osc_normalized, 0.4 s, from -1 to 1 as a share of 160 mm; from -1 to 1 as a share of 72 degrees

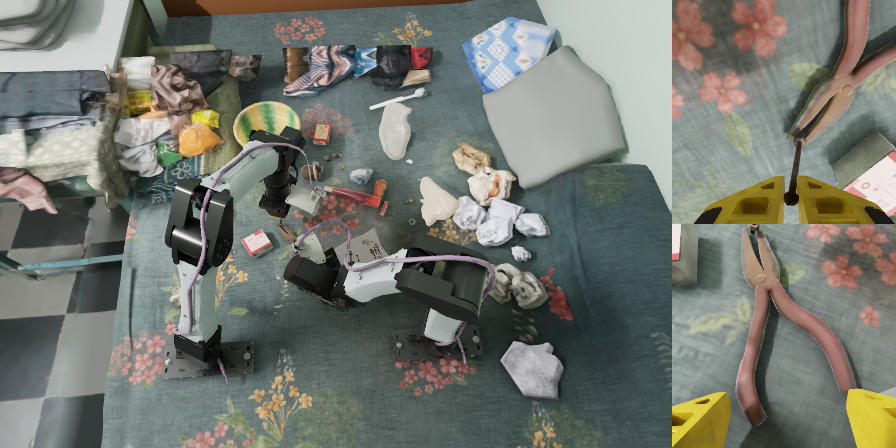R 215 17 33, 67 24 -70, 40 -91 7, 61. L 343 86 69, -6 4 -100, -95 31 7, 6. Camera -169 -22 981, 45 -3 -89, -7 -100 -1

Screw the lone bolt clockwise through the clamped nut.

[0.043, 0.024, 0.010, -0.060, 0.126, 0.010, 0.95, 0.005, 0.005, -0.002, 0.023, -0.002, 0.616, 1.00]
